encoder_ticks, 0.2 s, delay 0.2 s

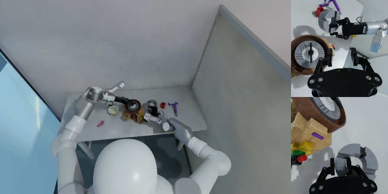R joints 63 47 -82 -87 19 12 0, 629 -120 133, 81 48 -34, 54 -34 77, 25. L joints -83 25 67 -53 -60 53 -54, 594 23 279, 17 -82 -54, -81 -43 40, 37. Camera -57 -51 1142, 63 -3 -78, -3 -100 1
2764,2582,1117,1062,2265,2183,2053,25,1103,2335,2805,1442,1367,2652,1435,37

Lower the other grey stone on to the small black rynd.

2713,2573,1061,1032,1961,2197,1847,0,1095,2341,2827,1439,1338,2644,1446,37
